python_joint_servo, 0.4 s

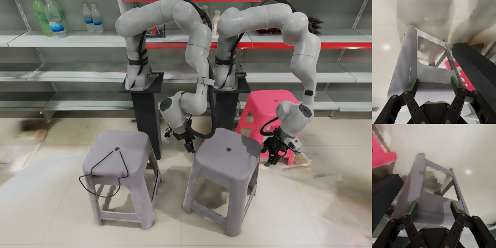R joints 73 -78 142 -105 57 147 -84, -476 -441 436, 0 33 -94, -100 5 2, 86. L joints 79 -72 140 -113 112 124 52, -393 -74 453, 11 -40 -91, 99 0 13, 86. Camera -1276 -33 1349, 77 0 -64, 0 -100 0
right.servo_j([1.279, -1.363, 2.479, -1.829, 0.991, 2.566, -1.458])
right.gripper.move(0.086)
left.servo_j([1.373, -1.254, 2.452, -1.972, 1.954, 2.161, 0.916])
left.gripper.move(0.086)

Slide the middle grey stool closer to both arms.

right.servo_j([1.365, -1.279, 2.556, -2.031, 1.031, 2.715, -1.608])
left.servo_j([1.284, -1.366, 2.405, -1.774, 1.873, 2.113, 0.856])
